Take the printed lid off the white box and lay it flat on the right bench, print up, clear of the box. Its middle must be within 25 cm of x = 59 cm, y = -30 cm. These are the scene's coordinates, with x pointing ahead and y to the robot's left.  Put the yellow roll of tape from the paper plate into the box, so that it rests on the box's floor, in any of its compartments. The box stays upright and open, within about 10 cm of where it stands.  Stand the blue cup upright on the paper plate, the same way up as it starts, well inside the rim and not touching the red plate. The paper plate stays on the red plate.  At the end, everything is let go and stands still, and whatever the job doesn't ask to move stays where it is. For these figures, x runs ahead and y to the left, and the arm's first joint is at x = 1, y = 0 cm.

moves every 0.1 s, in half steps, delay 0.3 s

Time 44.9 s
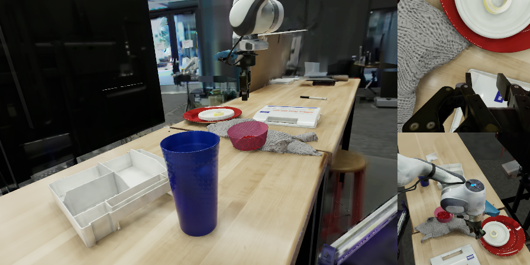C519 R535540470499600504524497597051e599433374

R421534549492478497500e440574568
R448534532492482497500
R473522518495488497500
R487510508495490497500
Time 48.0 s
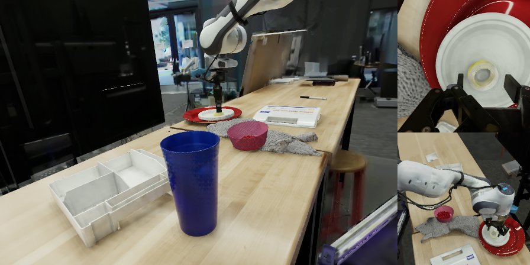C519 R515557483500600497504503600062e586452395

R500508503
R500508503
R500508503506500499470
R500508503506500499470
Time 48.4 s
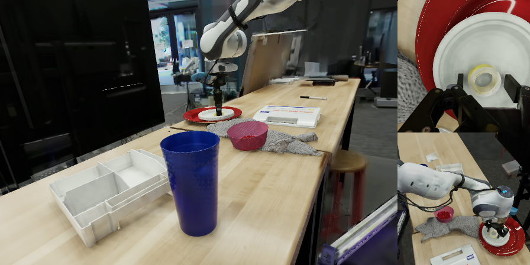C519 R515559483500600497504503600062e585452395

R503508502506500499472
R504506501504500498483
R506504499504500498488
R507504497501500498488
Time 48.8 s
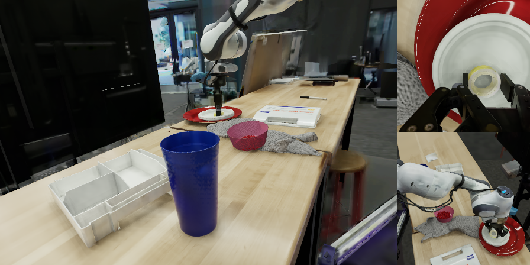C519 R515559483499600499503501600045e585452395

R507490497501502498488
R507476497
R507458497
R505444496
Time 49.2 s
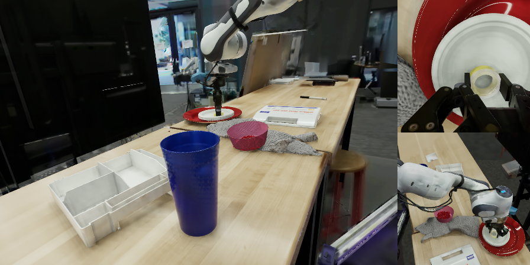C519 R515560483499600500502500600045e585452395

R497432483498500499490
R492426470497498498490
R470424428497492498490
R450426391496486499490
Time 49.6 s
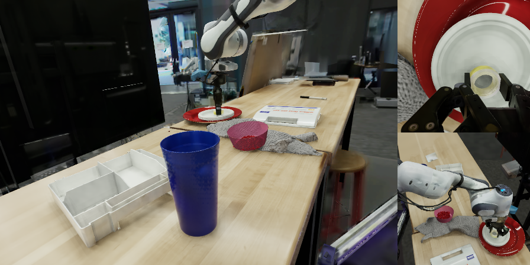C519 R515555484499600501503499600045e586450393

R435434353496480499490
R428440332494476498490
R429448323494472498490
R429454323497470498490
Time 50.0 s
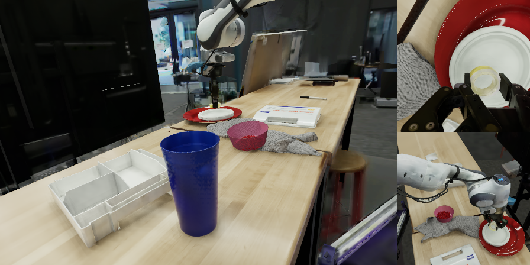C519 R506546471499600502494498600045e586444386

R433460325497468498490
R432464329497466498490
R431466334497464500490
R429468337497464500490e492476438
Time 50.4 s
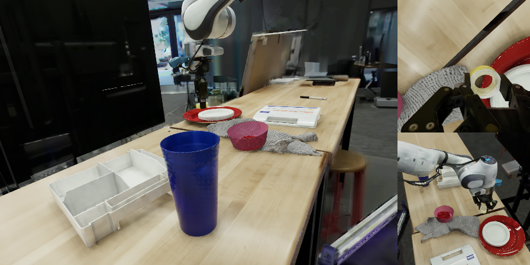C519 R493541444500600501477499597045e585438376

R428470339497462500490e489482443
R423470338497460500490
R423472338496460502490
R422472340494460501490
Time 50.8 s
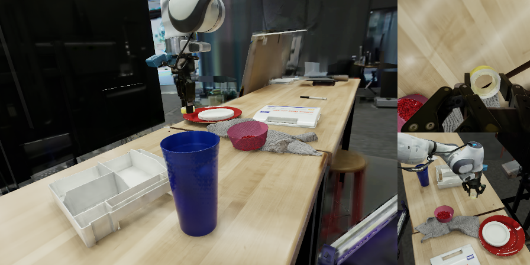C519 R483539422500600501461499592045e583435369

R421474341494462501490
R420474343496464499490
R420476350497468498490
R417478361497472498490
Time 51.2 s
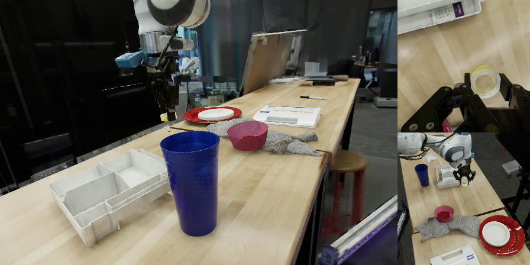C519 R471538397499600501444499583045e580434362

R423486384497480498490
R429492406495486497490
R443498438495492497490
R454502460495496497490
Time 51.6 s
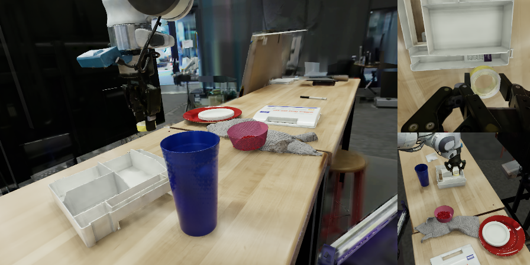C519 R460536371498600502430498572045e576436358

R468498483
R476492493
R480486498
R481484499
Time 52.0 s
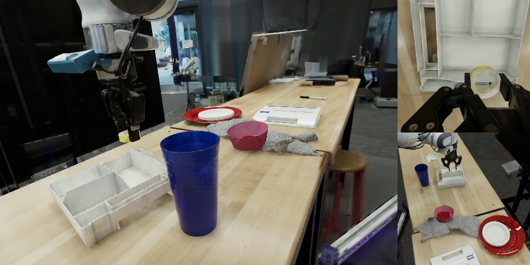C519 R456538365499600501428498569045e573437357

R482484497
R483484496
R484486498
R486488500
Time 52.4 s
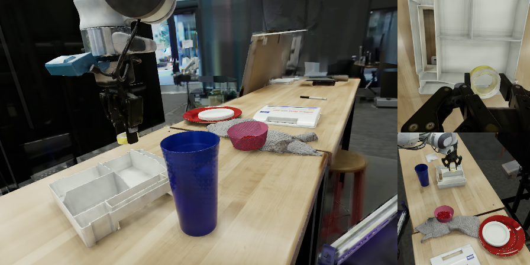C519 R456538365499600501428499569045e571438358

R489492502
R495494504
hold
hold
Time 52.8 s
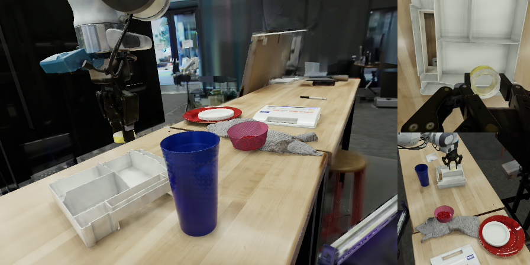C519 R454537364500600500428500570045e570439359

hold
R504500498
R504500498
hold
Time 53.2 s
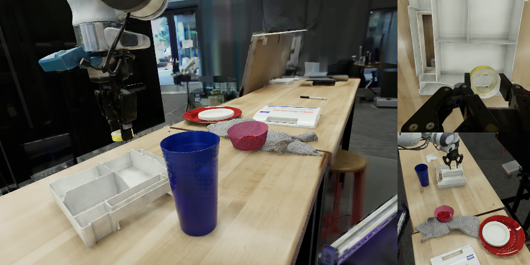C519 R453536365500600499429500570045e570440359

R504500501
R504500501
R504500501
R504500501
R504500501
R504500501
R504500501
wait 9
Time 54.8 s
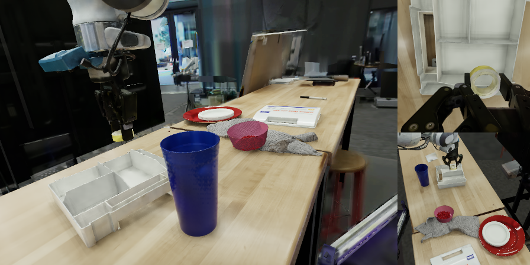C519 R454536364500600500428500570045e570440359

hold
R497516500
R498532499
R496568499
R493598500
R488616499
R487622498
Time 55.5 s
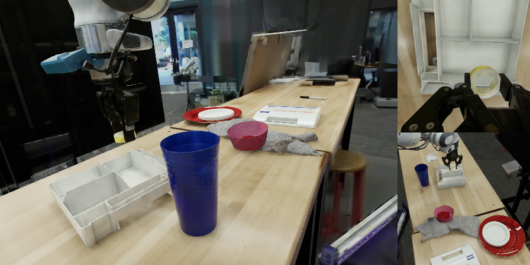C519 R455540365501600500428500569045e569440360

R483602496
R482580495
R482558495
R482544495
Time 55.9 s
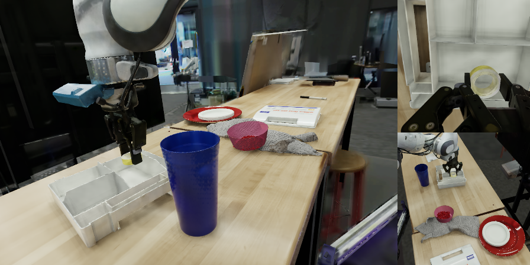C519 R456555365501600500428501569045e567443362

R483530493
R483522493
R485514494500502503514
R483512496500502503512
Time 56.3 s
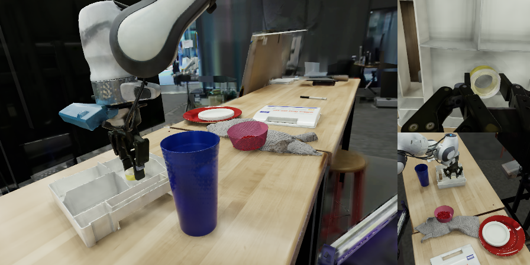C519 R456561365501600499428501569045e564446363

R483510496500502503512
R485510497
R486496495
R490482498
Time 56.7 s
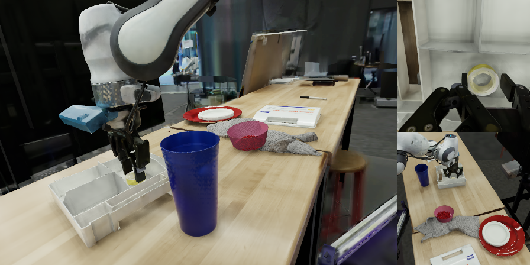C519 R455562365500600499428501569057e564446363

R491446499
R492416501
R497406500
R506408495
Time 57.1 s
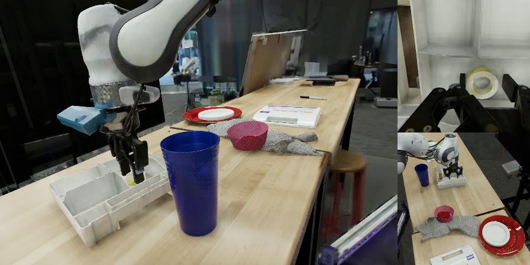C519 R453560365499600500428499570057e564445362

R515412482497496493500
R523416475494494491500
R547404447495484487500
R567390425494476484500e556450452
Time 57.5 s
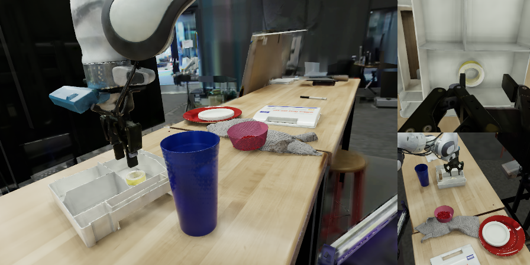C519 R452550366498600503429497570057e567443360

R592380401497466480470
R611378385498458479470
R621388380498458479472
R626400384498458479483
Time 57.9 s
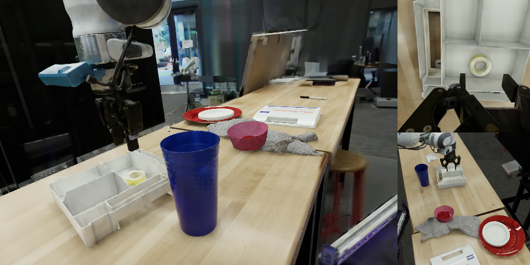C519 R459534356505600503422502562050e573437354

R615422403498466482492
R604440419497472483500
R580468442496480488500
R562490461494486491500
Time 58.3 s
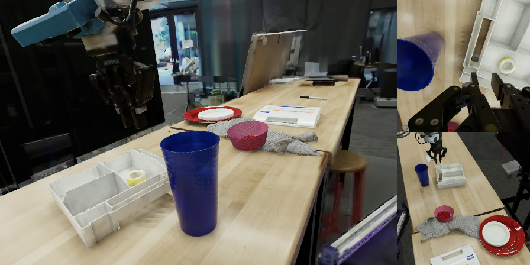C519 R472521340511599506413507549027e581431347

R543500477493490493500
R532502486493494493500
R522498489492494494500
R520494489493494495500
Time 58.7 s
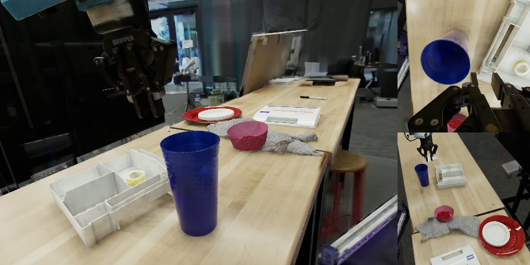C519 R480518334514599509410509543027e587428342

R518494488492494497500
R517494490492496497500
R516492492495496497500
R514494498
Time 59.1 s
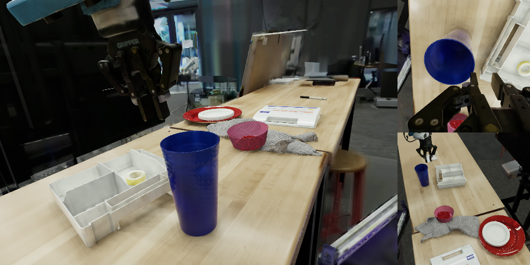C519 R480518333515599508410510542027e588428342

R510496500
R504498501
hold
hold
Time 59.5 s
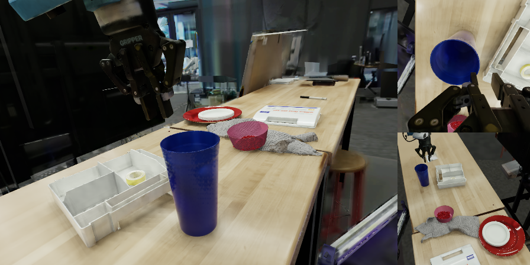C519 R482517332516599506409512541027e589428342

hold
hold
R500514497
R501528496
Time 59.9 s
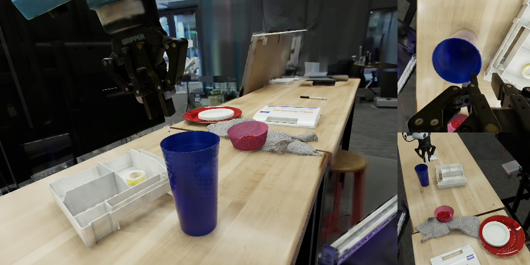C519 R483518332516598506409513540027e589428341

R502552494
R500572493
R495574494
R492570494
R488556496
R487546498
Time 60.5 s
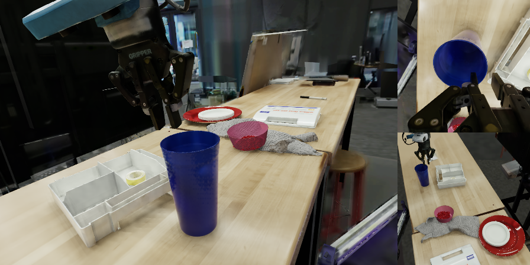C519 R485526332518598506409514540027e589428342

R486530500501504506500
R483520500504504505500
R483514500504504505473
R483512500504504505473
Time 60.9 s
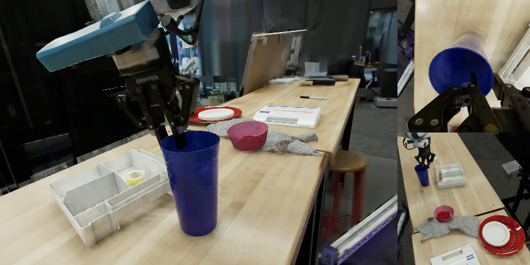C519 R486531331518598505409515539027e588428342

R483512500504504505475
R483512500504504505485
R484510501502502504494
R487508501
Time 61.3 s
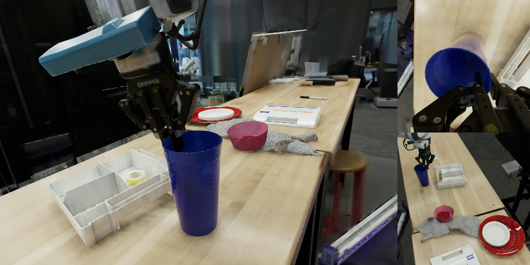C519 R486532331518598505409514540006e588428342

R490506500
R493506500
R493492500
R494480501
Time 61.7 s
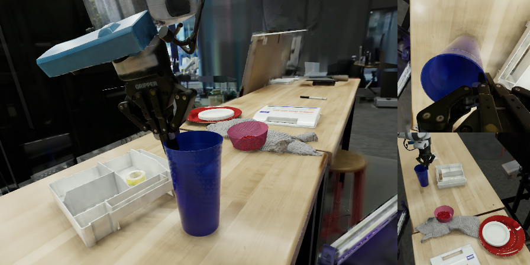C519 R485532331516598505410513541004e587428343

R494466501
R494452501
R501424520500496500496
R509402536500494497496
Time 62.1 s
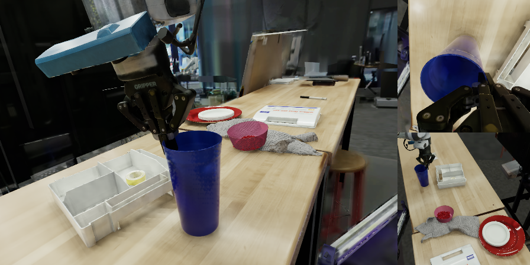C519 R484532331515599506410512541004e587428342

R522390587501490496496
R529386628501486496496
R537404663498484496496
R542424676496480495496
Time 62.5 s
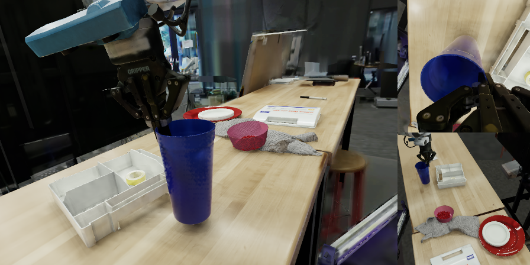C519 R482524335514599507409510540004e589428342

R545446679496478495496
R545458676495476494496
R543468675496474495496
R540472675496474495496
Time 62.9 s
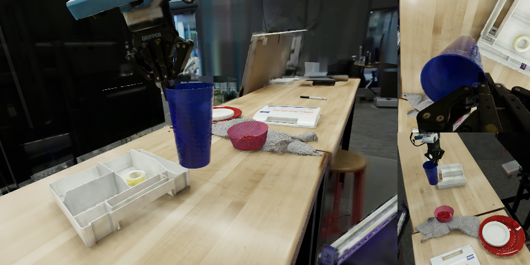C519 R486514365514599509406510533004e594426344

R536478675497472498496
R527484676496472499496
R522490677496472499496
R521492679496472499496
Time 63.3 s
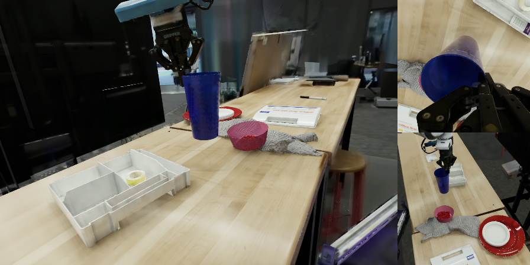C519 R491512390514598510404512525004e595426348

R517492681496472499496
R516492682496472499496
R516492682497472498496
R515492684497474498496
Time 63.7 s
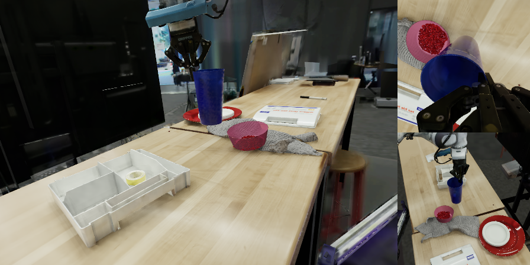C519 R495513418513598512402511514004e592428355

R513494686496474499496
R512496687496476499496
R511498682496478499496
R510498676496480499496
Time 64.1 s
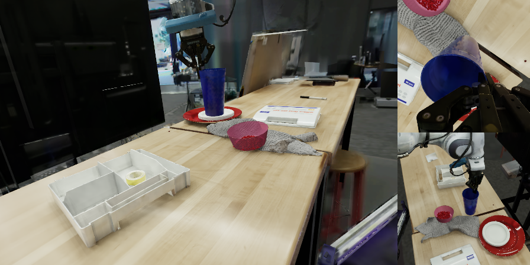C519 R499515445512598513401512503004e588433366

R507498649496482499496
R506498627497486498496
R503496586495488497496
R502494556495490497496
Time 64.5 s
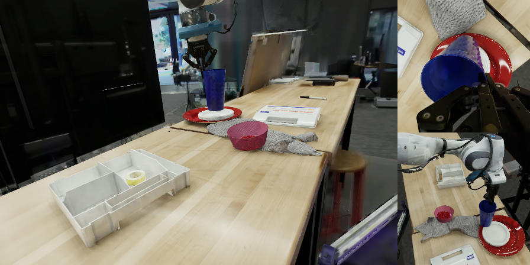C519 R502518474510598514401511495004e583442380

R502486528495492497496
R504478512495492497496
R508474503496494495496
R508472499496494495496
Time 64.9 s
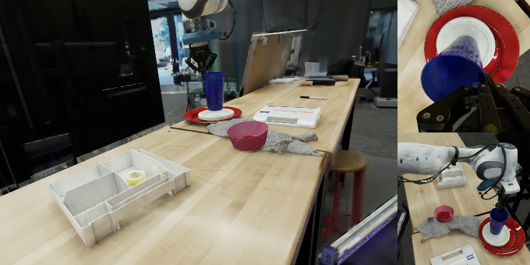C519 R502521483510599514401511493004e580448387

R510474497498494496496
R508474496498494496496
R508478496497494498496
R505486496
